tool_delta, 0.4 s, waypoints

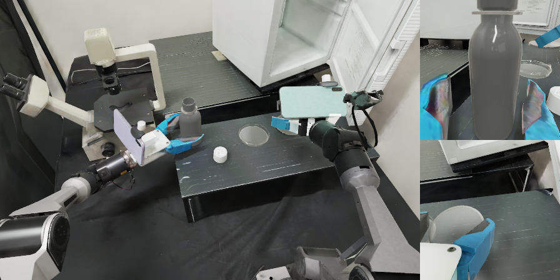R 239 565 573, 0 57 82, 100 -1 1, 89. L -56 573 563, 81 0 59, 59 -1 -81, 74. Camera 776, 0 75 66, 100 1 0

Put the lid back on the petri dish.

R482443479515500490495 L500500500500500500501
